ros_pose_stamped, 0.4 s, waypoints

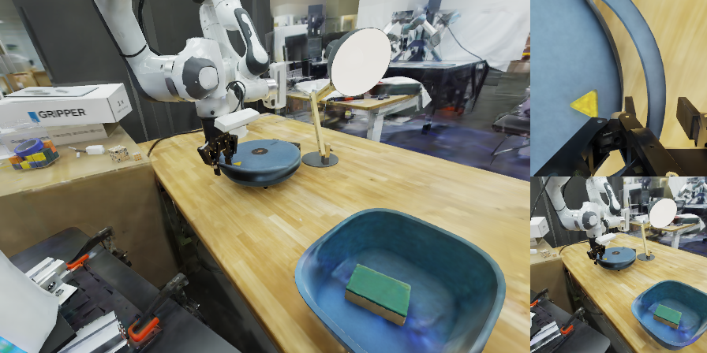R 524 62 104, 0 -1 -100, -100 7 0, 44. Camera 65 -417 423, 72 51 -48, 55 -84 -6
pose: {position: {x: 0.5240, y: 0.0621, z: 0.1037}, orientation: {x: 0.682, y: -0.731, z: 0.001, w: 0.003}}
gripper: {position: 0.0438}

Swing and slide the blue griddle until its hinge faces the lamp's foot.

pose: {position: {x: 0.5394, y: 0.0622, z: 0.1568}, orientation: {x: 0.669, y: -0.743, z: 0.005, w: 0.001}}
gripper: {position: 0.0440}
